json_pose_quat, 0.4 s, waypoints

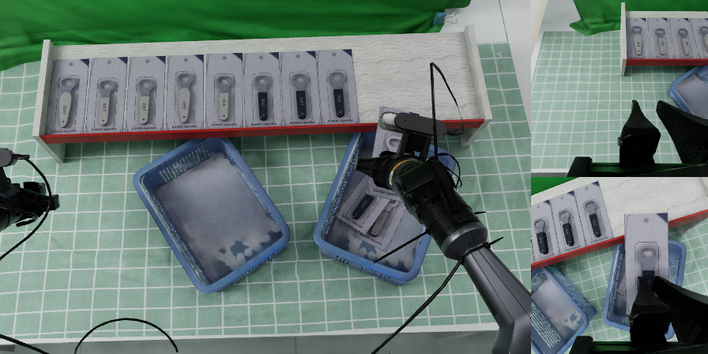R 361 -209 168, 45 -4 -89, -22 -97 -6, 20. L 321 387 198, 55 -1 -83, 0 -100 1, 33. Camera 28 11 1024, 35 -1 -94, -2 -100 0
{"right": {"position": [0.361, -0.209, 0.168], "rotation": [0.006, -0.966, 0.114, -0.232], "gripper": 0.020}, "left": {"position": [0.321, 0.387, 0.198], "rotation": [0.003, 0.957, 0.002, 0.289], "gripper": 0.033}}

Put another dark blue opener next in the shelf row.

{"right": {"position": [0.478, -0.201, 0.162], "rotation": [-0.003, -0.975, 0.025, -0.220], "gripper": 0.014}, "left": {"position": [0.320, 0.387, 0.198], "gripper": 0.034}}
